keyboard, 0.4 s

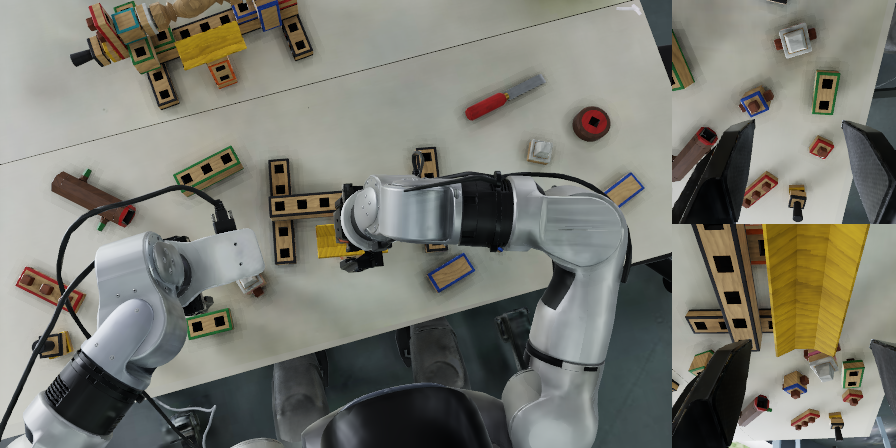R 11 700 105, -26 96 -4, 8 -2 -100, 64. L -153 645 47, 6 100 4, 28 2 -96, 50. Camera 834, 0 99 17, 100 0 0

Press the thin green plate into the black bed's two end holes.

R> x1 L> a11 f37 s23 k1 e1 j1
